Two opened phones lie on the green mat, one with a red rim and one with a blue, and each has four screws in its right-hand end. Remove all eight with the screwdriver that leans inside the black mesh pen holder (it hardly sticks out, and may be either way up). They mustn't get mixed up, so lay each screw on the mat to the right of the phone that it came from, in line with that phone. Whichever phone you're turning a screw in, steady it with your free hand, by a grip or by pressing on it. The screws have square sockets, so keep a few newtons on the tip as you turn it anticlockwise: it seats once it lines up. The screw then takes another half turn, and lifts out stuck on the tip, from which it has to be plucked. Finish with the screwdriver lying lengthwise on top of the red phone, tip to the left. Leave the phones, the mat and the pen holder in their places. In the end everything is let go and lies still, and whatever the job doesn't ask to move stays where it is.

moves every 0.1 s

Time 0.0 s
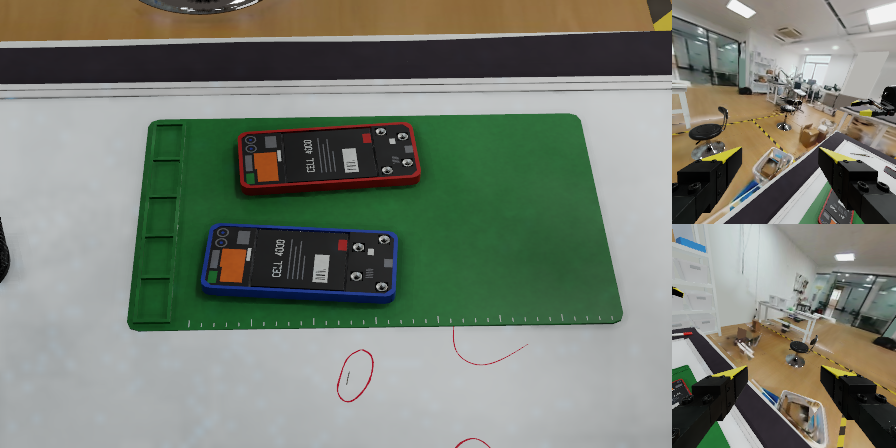C547 R564641491445535576576484563088e644597345 L441637483563533570577486437087e360591336

R496500495502497493460 L498503496497500503460
R492500489504494486460 L496505492495500505460
R483501477507487472460 L493511482490501511460
R475503467510481461477 L490517474485502516470
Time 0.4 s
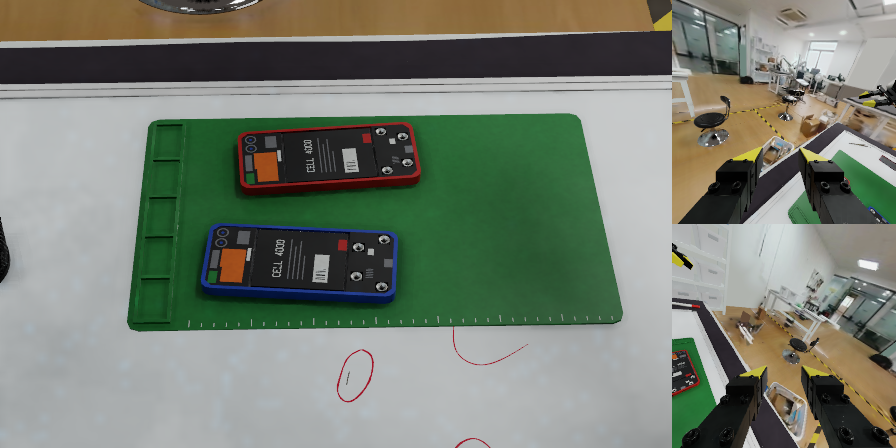C547 R560640485447544572558457569037e642584346 L438640478559547566578487439035e363575337

R471503461510475457489 L488519470483503520482
R469505459509472456500 L488521469482502520494
R472503459509469457500 L487522468482502520500
R469504458508467458500 L486522468481503520500
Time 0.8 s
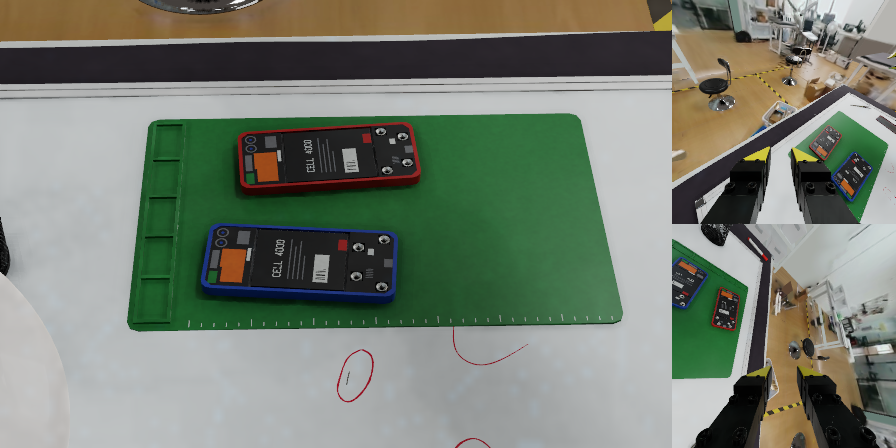C547 R549641469455566559488429570031e632552347 L433648466545575548579491440024e381539340

R471500461507465461500 L484521468481503520500
R470499461505462463500 L482520470482503521500
R473495463505461466500 L482520470481503520500
R473493464505459468500 L482519470481503520500
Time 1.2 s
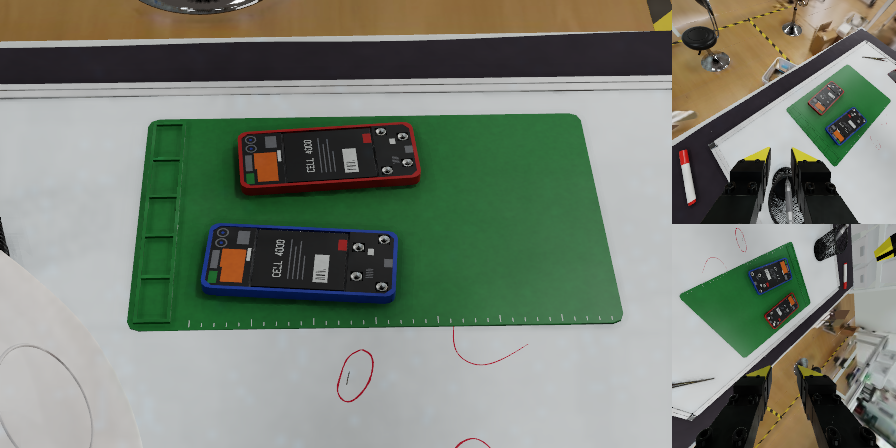C547 R538643452467585542421451537031e617530345 L427656453523595522579495439024e409518347

R471493464503457471500 L481517473482503520500
R470492465501455473500 L483517473482503519500e550491518
R469491466499454476500 L484516474482503519500e520501513
R467491466498453479500 L482513478482503518500
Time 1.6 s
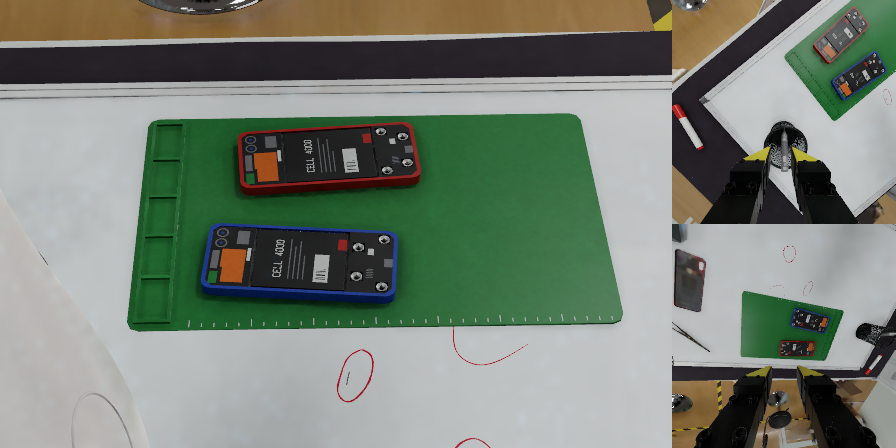C547 R528643436481596522405487473031e609521342 L421665438497600493578498437024e427514354

R469491470497457483500 L483509486485503515500
R472492474497462486500 L487508489487503514500e499510514
R481494485498476492500e499503508 L493506494492502509500e491508508
R488495494499489497500e504506506 L500502503498502503500
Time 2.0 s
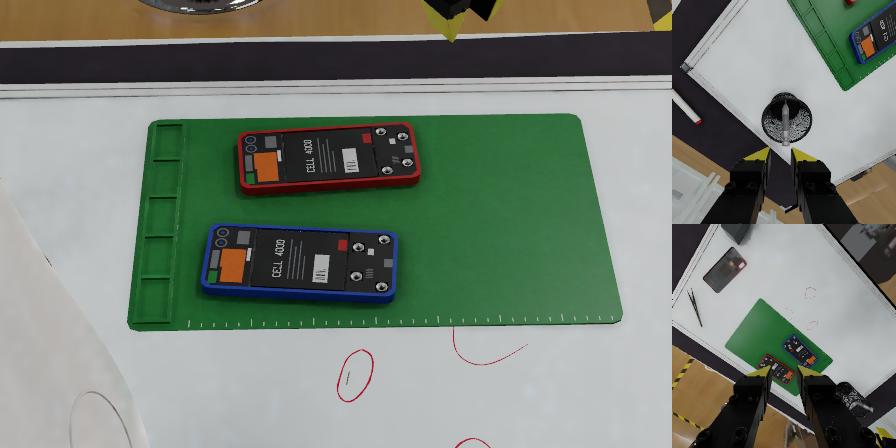C547 R520641426491599510425500434031e606520344 L416668432480595477576500435024e427517358

R495496500500496500500 L500499503
R498498502 Le495502500
Le495502500
L501499502
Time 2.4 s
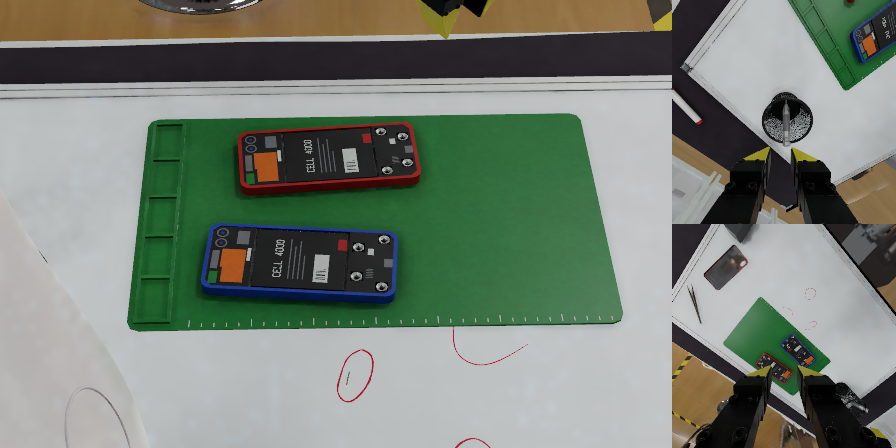C547 R519641426490599510427500432031e607521345 L416668432480595477575500434024e426517358

L500499502
hold
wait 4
L503506498
L505513495500502500500
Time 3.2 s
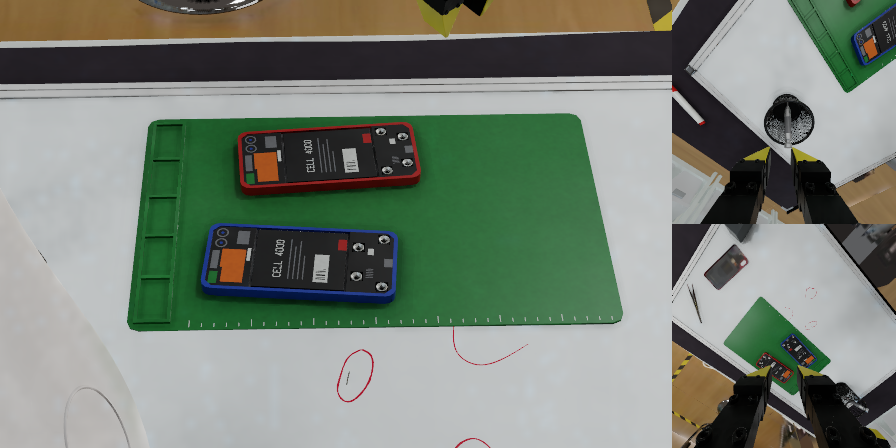C547 R519641426490599510427500432031e607521345 L417669433479595478575501434024e425518359

L509525493499504500500e480514508
L511534491499503500500e474521513
L510535497
L503533499
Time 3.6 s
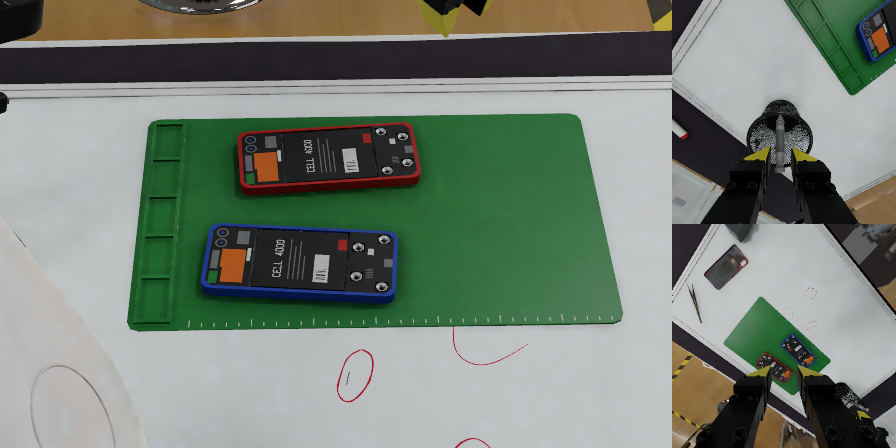C547 R519641426490599510427500432031e607521345 L420680432479596479573501432024e418524363

L497529496e480522512
L494526493e475521507
L495521496
L494519496
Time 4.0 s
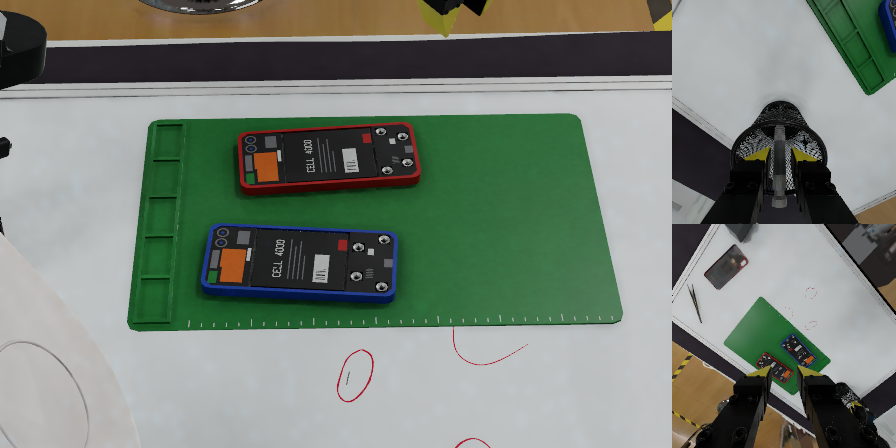C547 R519641426490599510427500432031e607521345 L419689430479595479573501432024e412531366

L496514495
L497509496e488509501
L498505498500500501477e486508498
L499502501500500500477
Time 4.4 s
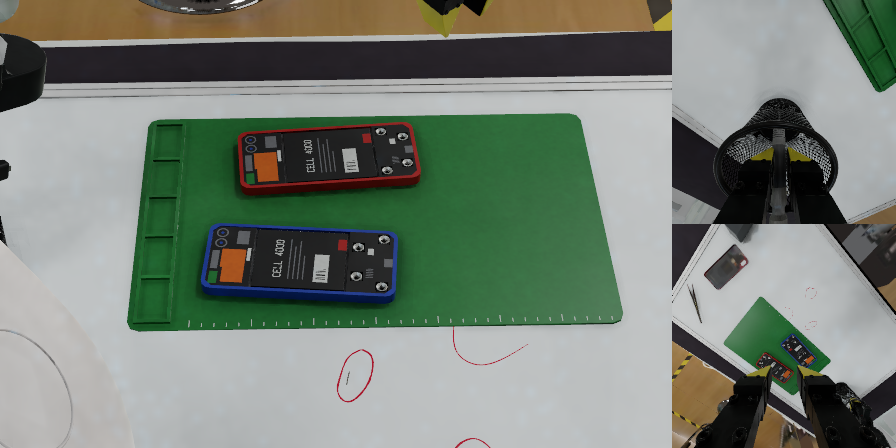C547 R519641426490599510427500432031e607521345 L418693429478595478573501432014e409534367

L499500501500500500487
L499500500500500500487
L500501499500500500487
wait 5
L499496499
L499492498
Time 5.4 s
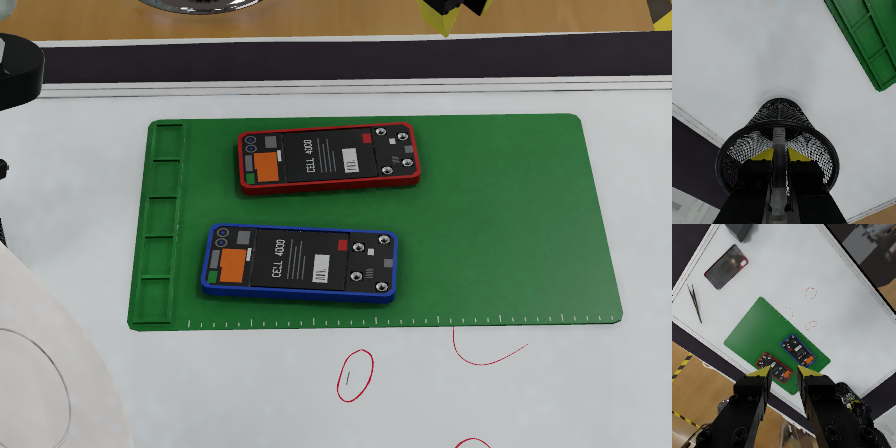C547 R519641426490599510427500432031e607521345 L418692429478595478573501432014e408533366

L497475497
L495461496
L494444497e488472459
L494435495e486470451
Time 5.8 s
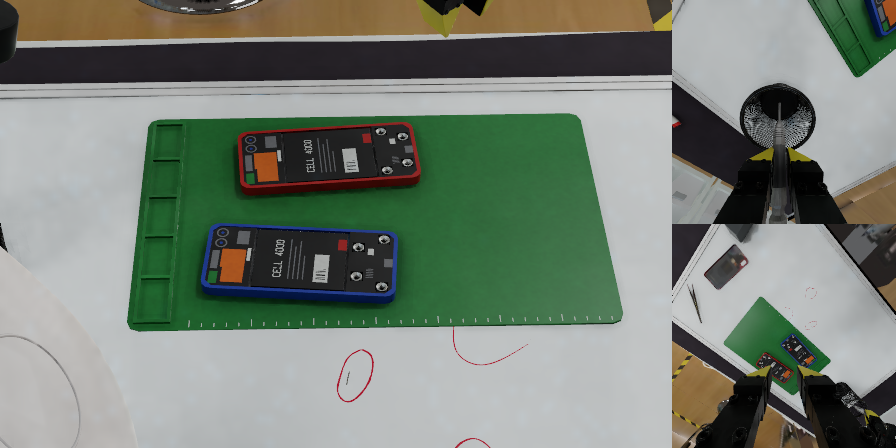C547 R519641426490599510427500432031e607522345 L415677425477595476573500431014e407526356

L511443500501491497490
Re505505502 L525455501500484495490
Re505505502 L548477503497475494490
L562491505494467494490e496512514
